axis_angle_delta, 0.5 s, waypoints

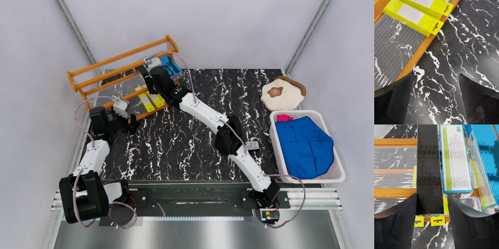R 486 192 210, 80 50 -34, 52 -85 -2, 44. L 329 283 131, 79 -43 -44, -47 -88 0, 67. Camera -170 9 941, 51 2 -86, 1 -100 -2

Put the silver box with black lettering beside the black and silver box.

right position: -4.3 -9.8 3.3; rotation: -0.61 0.48 0.63 3.5; gripper: 4.5
left position: -1.2 -6.7 -0.4; rotation: -0.08 -0.28 -0.96 6.9; gripper: 6.8
